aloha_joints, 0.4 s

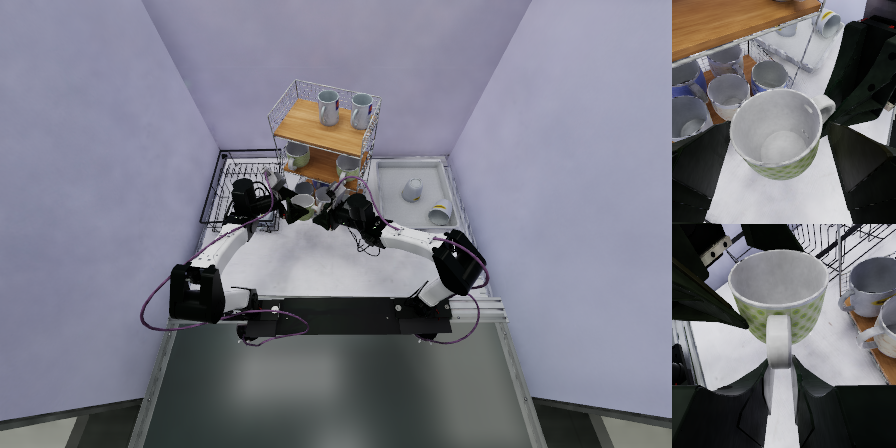R joints 46 89 52 22 -15 15, 282 65 202, 46 86 -23, 80 -51 -31, 17. L joints -7 71 43 15 55 2, 320 123 242, 45 -88 -17, -87 -47 16, 91. Camera -181 -1 956, 50 0 -87, -1 -100 -1
[-0.126, 1.248, 0.755, 0.256, 0.963, 0.028, 1.00, 0.808, 1.545, 0.908, 0.389, -0.259, 0.264, 0.19]

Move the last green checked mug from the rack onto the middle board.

[0.035, 1.058, 0.681, 0.012, 0.990, 0.065, 1.00, 0.956, 1.492, 0.996, 0.242, 0.148, 0.294, 0.00]
